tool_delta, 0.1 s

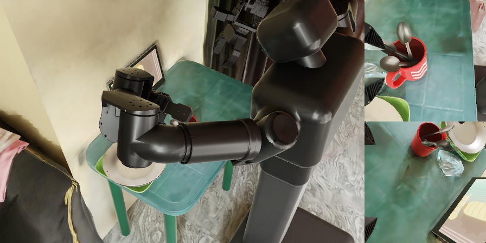R 129 932 1112, -46 86 -24, -24 14 96, 94. L -45 979 879, 25 88 39, -44 47 -77, 42. Camera 1138, 0 75 66, 100 0 0

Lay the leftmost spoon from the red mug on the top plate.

R500500500500500500499 L504500527501500498501
